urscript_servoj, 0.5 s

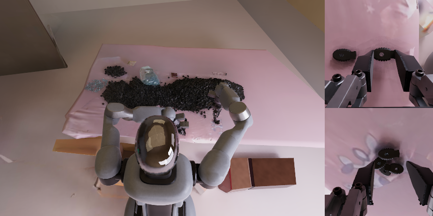R joints 27 56 -98 42 38 -36 -70, 560 -418 42, -18 -8 -98, 81 -58 -10, 42. L joints -14 -78 76 -82 -58 37 21, 422 -164 22, -3 -46 -89, -100 0 3, 29. Camera -196 -27 1273, 56 3 -83, 5 -100 0
servoj([0.4638, 0.9821, -1.7112, 0.7286, 0.6636, -0.6281, -1.2190]) # right
rq_move(147) # right
servoj([-0.2379, -1.3641, 1.3341, -1.4226, -1.0180, 0.6513, 0.3616]) # left
rq_move(181) # left

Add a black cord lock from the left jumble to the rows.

servoj([0.4306, 1.0113, -1.7733, 0.6996, 0.7504, -0.5930, -1.1616]) # right
rq_move(146) # right
servoj([-0.2824, -1.3931, 1.4226, -1.3940, -1.1011, 0.5828, 0.3403]) # left
rq_move(196) # left
